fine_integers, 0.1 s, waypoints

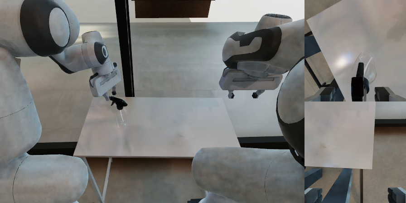R 321 -379 336, -3 2 -100, 0 -100 -2, 78. L 486 145 202, -32 -22 -92, 90 -37 -23, 45. Camera -210 -14 814, 73 -4 -69, -4 -100 1
32060,-37867,33563,-31252,-43,519,7800,48627,14463,20192,-25222,-17527,6237,4544

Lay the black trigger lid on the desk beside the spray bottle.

32048,-37914,33539,-31290,37,585,7800,48429,14088,18578,-25402,-17389,6180,4120
